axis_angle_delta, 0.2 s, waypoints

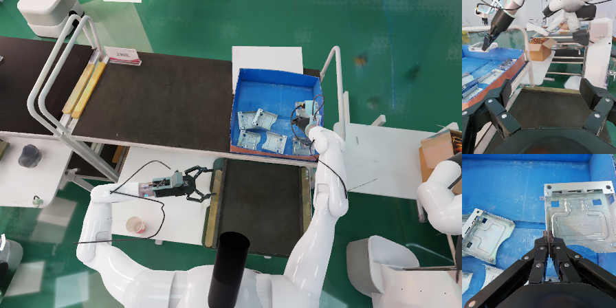R 771 -347 385, 75 1 -66, 2 -100 0, 2. L 389 46 448, 19 -98 -9, -98 -19 -7, 95. Camera 66 -12 1343, 45 0 -89, 3 -100 2

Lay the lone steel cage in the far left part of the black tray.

right position: 0.0 0.1 0.0; rotation: 0.63 -0.48 0.61 0.2; gripper: 0.0
